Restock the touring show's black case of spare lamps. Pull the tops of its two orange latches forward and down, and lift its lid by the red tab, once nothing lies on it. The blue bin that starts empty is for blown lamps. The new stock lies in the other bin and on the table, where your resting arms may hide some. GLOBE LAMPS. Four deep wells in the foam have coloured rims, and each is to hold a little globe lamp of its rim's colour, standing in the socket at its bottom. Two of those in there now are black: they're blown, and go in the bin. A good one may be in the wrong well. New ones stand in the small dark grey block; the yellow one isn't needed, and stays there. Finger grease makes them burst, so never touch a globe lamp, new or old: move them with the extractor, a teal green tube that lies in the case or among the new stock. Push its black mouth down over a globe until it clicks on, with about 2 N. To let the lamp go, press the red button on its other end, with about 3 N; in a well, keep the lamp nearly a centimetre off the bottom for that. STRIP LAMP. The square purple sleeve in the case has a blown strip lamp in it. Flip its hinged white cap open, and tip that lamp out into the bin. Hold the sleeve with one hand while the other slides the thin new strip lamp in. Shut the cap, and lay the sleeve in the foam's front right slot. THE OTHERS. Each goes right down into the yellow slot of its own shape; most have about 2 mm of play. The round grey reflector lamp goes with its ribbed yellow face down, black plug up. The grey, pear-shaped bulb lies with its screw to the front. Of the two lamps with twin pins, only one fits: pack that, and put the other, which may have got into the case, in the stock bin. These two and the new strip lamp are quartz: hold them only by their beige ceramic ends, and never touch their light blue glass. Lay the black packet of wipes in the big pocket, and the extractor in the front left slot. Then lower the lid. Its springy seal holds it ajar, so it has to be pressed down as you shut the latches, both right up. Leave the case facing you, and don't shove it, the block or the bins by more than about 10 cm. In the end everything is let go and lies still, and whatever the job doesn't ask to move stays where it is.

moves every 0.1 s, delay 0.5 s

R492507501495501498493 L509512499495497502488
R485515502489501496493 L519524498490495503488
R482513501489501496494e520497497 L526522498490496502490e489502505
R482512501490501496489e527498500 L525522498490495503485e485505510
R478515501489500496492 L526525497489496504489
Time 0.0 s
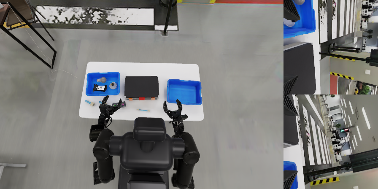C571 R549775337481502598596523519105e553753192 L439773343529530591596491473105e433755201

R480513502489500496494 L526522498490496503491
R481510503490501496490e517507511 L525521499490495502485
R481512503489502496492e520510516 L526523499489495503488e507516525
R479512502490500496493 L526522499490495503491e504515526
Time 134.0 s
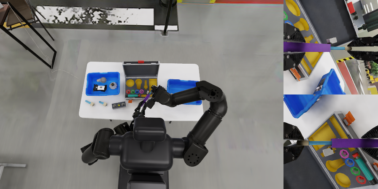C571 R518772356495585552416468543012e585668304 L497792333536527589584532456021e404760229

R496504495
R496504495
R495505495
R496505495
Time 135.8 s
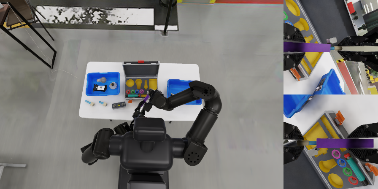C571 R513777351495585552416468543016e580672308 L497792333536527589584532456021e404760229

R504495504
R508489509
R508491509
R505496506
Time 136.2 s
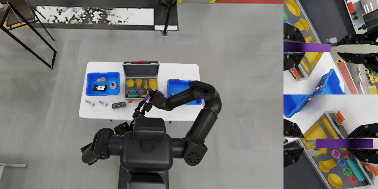C571 R513777351495585552416468543022e580672307 L497792333536527589584532456021e404760229

R502500501
R502499502
R502499502
R502499502
R501500501
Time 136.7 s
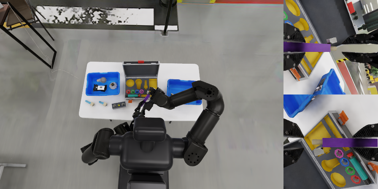C571 R515774353494585552416468543022e582670306 L497792333536527589584532456021e404760229

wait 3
R499501500503495504500
R499502499507491507500
R502505495508490508500
R500506494508489509500
R501506495508489509500
R502506495508490509500
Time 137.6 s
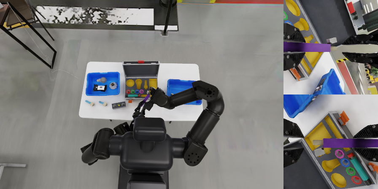C571 R515774354493584553415467542022e583670305 L497792333536527589584532456021e404760229

R502506495508490509500
R501506494508489509500
R501509493504493505500
R501509494501498502500
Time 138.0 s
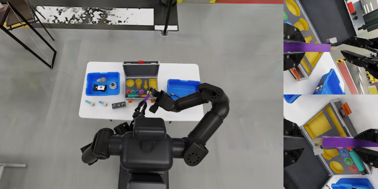C571 R514775354474575561416451523022e591672302 L497792333536527589584532456021e404760229

R496505496
R496506495
R494505494
R494505494
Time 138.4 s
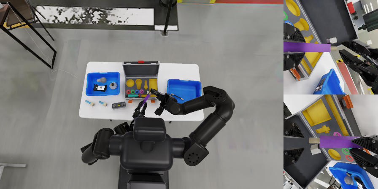C571 R513776353455563564421439504022e597675299 L497792333536527589584532456021e404760229

R495503495
R497501497
R497500498
R497500498
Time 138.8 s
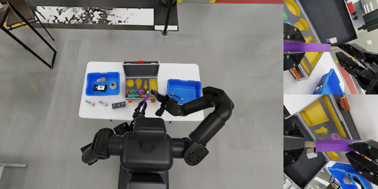C571 R513778352454561564421438503022e597678299 L497792333536527589584532456021e404760229

R497500498
R498500498
hold
hold
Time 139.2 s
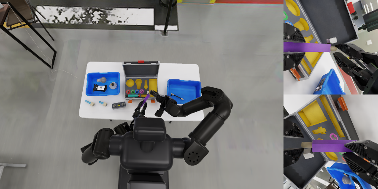C571 R513779351454562564421438503022e596679300 L497792333536527589584532456021e404760229

hold
hold
hold
R499500501
